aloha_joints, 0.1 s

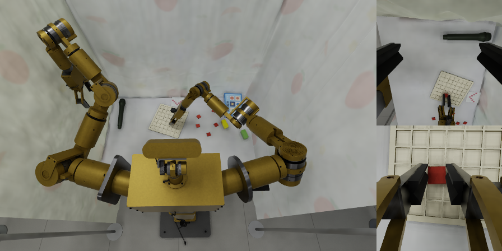R joints -32 95 56 -43 42 80 -30, 453 72 45, 3 41 -91, 95 -29 -10, 24. L joints -35 108 -152 -64 114 134 -40, 404 467 392, 0 3 -100, 100 2 0, 91. Camera -200 -48 1248, 46 0 -89, -1 -100 -1
[-0.605, 1.880, -2.653, -1.120, 1.993, 2.340, -0.705, 1.00, -0.558, 1.666, 0.975, -0.756, 0.728, 1.390, -0.524, 0.26]

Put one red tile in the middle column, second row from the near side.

[-0.605, 1.880, -2.653, -1.120, 1.993, 2.340, -0.705, 1.00, -0.531, 1.713, 0.865, -0.749, 0.746, 1.350, -0.394, 0.22]
